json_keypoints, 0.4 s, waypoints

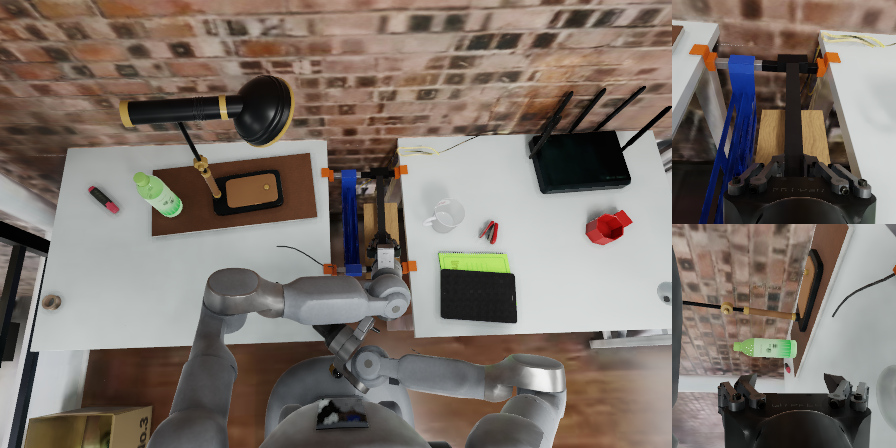R 344 135 103, 68 72 -12, -4 -13 -99, 81. L 511 -144 -12, 72 -8 -69, -3 -100 8, 22. Camera 168 5 1148, 31 -1 -95, -4 -100 0
{"right": {"points": [262.4, 47.9, 117.2, 345.8, 141.2, 153.4, 342.0, 128.5, 52.9]}, "left": {"points": [424.9, -134.7, 70.8, 510.1, -165.4, -10.8, 511.4, -123.6, -14.2]}}

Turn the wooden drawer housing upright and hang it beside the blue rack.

{"right": {"points": [262.4, 47.6, 116.1, 345.0, 141.3, 153.0, 342.3, 128.5, 52.7]}, "left": {"points": [424.2, -135.7, 64.0, 509.0, -155.4, -19.2, 509.7, -135.3, -20.9]}}
